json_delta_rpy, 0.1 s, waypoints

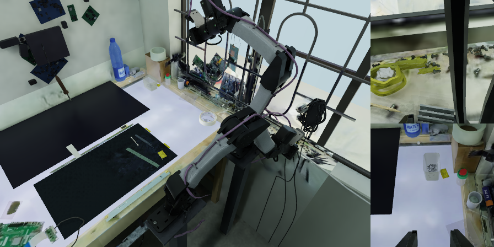R 368 -220 406, 81 0 -58, 1 -100 1, 20. L -145 -381 14, -14 -86 -50, -99 17 0, 23. Camera -330 493 856, 52 -51 -69, -70 -72 0

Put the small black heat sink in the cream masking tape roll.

{"right": {"position": {"x": -0.9, "y": 0.0, "z": 0.1}, "rotation": {"roll": 0.2, "pitch": 0.5, "yaw": -0.3}}, "left": {"position": {"x": -1.6, "y": -3.3, "z": 6.2}, "rotation": {"roll": -1.3, "pitch": 0.2, "yaw": 0.0}, "grip": 0.18}}
